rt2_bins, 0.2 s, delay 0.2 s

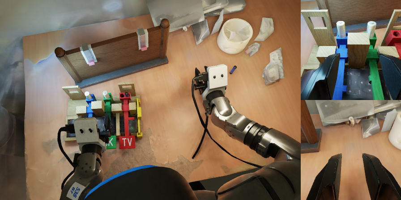R 322 -286 74, 94 -19 -29, -20 -98 -1, 25. L 306 53 84, 86 -32 -40, -34 -94 1, 50. Camera 90 -14 687, 32 -14 -94, -40 -92 0

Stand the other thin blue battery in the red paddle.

0 118 111 121 127 127 115 174 128 128 128 128 128 128 99
